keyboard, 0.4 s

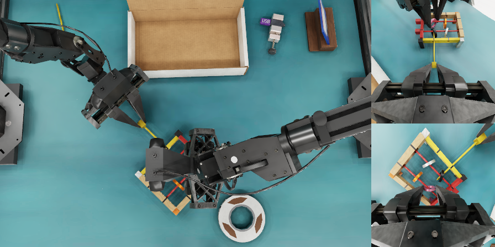R 12 728 52, -26 97 0, -1 0 100, 31. L -106 728 163, 55 65 -53, -70 0 -72, 11. Camera 766, 0 98 21, 100 0 0

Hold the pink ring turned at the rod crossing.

R> d1 f2 x31 L> x11
